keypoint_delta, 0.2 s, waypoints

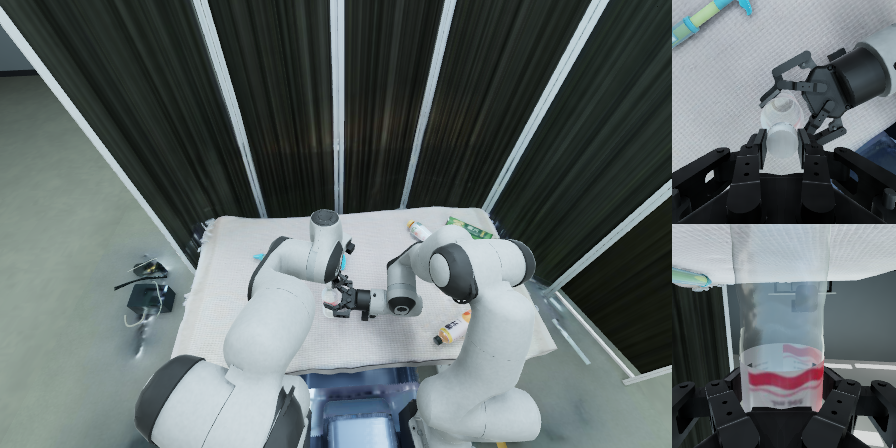R -55 989 479, -99 -1 11, -11 0 -99, 53. L -40 877 479, 0 100 0, 83 0 -57, 28. Camera 1116, -2 77 64, 100 2 0

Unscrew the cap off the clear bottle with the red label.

R500500500496500461504501538 L498492500477500515523501483
